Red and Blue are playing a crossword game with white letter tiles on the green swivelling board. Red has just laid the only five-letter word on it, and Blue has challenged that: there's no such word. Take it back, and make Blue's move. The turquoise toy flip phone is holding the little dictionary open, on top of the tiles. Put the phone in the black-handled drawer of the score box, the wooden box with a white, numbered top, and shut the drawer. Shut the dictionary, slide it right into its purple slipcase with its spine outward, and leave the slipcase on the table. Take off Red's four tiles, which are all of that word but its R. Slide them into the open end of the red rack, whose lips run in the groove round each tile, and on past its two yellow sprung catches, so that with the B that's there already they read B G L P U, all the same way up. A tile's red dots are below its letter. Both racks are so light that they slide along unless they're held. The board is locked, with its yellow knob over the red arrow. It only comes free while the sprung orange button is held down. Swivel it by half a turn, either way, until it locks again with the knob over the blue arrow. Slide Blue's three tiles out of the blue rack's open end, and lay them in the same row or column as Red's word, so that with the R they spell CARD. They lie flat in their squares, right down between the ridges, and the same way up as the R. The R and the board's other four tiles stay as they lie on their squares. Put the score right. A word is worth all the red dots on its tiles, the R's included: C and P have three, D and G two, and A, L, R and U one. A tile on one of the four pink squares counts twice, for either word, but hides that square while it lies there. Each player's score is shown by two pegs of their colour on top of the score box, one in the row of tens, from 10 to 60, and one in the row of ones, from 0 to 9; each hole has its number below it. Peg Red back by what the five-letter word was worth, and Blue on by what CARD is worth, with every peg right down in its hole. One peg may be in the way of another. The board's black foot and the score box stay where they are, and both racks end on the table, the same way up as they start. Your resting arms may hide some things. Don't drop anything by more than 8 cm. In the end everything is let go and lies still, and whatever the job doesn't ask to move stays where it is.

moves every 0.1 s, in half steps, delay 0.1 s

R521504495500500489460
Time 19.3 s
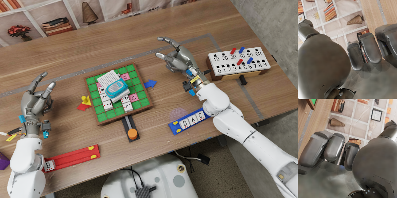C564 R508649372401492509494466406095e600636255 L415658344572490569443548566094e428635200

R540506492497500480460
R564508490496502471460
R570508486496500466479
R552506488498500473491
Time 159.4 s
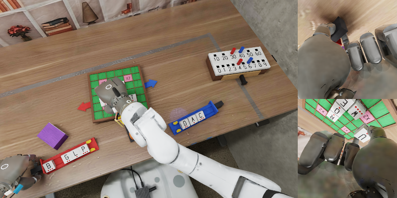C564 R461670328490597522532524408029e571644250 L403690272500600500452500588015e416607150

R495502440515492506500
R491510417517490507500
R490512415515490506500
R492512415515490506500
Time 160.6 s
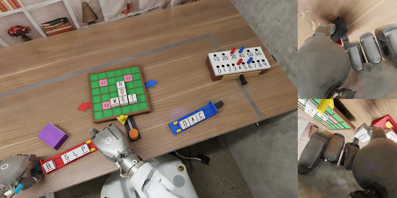C564 R458679297476587543540549423029e585646229 L403690272500600500452500588015e416607150

R498516495
R497516497
R499518497
R499516497
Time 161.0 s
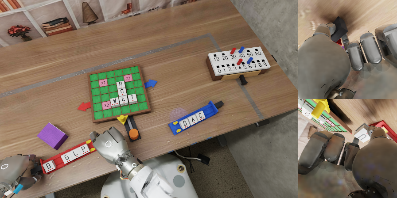C564 R458683296477587544540550423029e584646228 L403690272500600500452500588015e416607150

R499514497
R497514497
R499512497
R501506498
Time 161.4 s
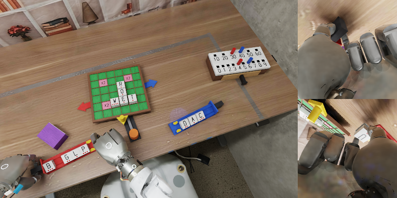C564 R457686295477587544540550423029e583646228 L403690272500600500452500588015e416607150

R500502500
hold
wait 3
R494502504501500503500
R487506506500502504500
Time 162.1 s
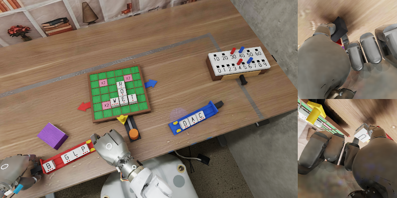C564 R457686295476586544540550423029e583646227 L403690272500600500452500588015e416607150

R489512506
R492512505
R494508504
R495502502
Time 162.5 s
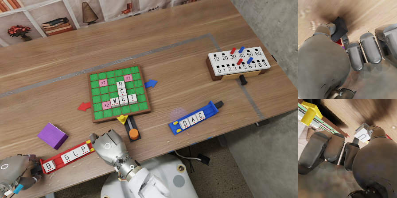C564 R455688296475586544538551423029e580646227 L403690272500600500452500588015e416607150

R491502496
R486502492
R477500487
R474500484
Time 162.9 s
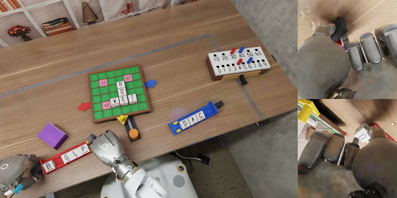C564 R453688295475586545538551423029e578647227 L403690272500600500452500588015e416607150

R469500481
R470500484
R470500482
R483500489
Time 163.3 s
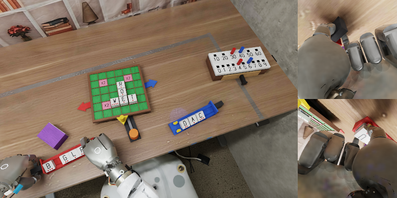C564 R448688292475586545538551423029e573647226 L402691272500600500452500588015e416607150

R486500492
R486500492
R484498492
R486500492
